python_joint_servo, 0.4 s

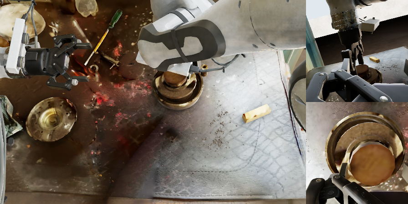R joints 20 28 13 -107 -8 135 55, 542 42 97, 1 1 -100, 33 94 1, 88. L joints 13 30 15 -117 -71 70 -15, 492 256 218, -2 -100 0, -97 2 -25, 89. Camera 2 -1 852, 50 11 -86, 6 -99 -10
right.servo_j([0.355, 0.490, 0.225, -1.873, -0.141, 2.363, 0.963])
right.gripper.move(0.088)
left.servo_j([0.229, 0.528, 0.254, -2.045, -1.233, 1.217, -0.258])
left.gripper.move(0.089)

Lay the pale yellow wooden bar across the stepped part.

right.servo_j([0.310, 0.280, 0.183, -2.084, -0.072, 2.358, 1.061])
right.gripper.move(0.080)
left.servo_j([0.229, 0.528, 0.254, -2.045, -1.234, 1.217, -0.259])
